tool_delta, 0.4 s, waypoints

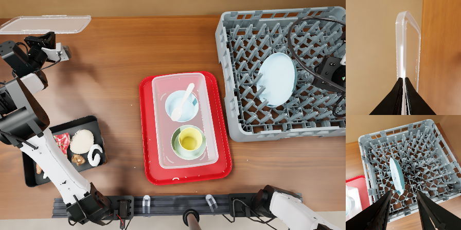R 370 470 262, 16 77 61, 97 0 -26, 42. L -448 686 530, 20 18 96, 1 98 -19, 6. Camera 789, 0 95 30, 100 0 0

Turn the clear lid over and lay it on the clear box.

R500500500500500500501 L502473503500500503494
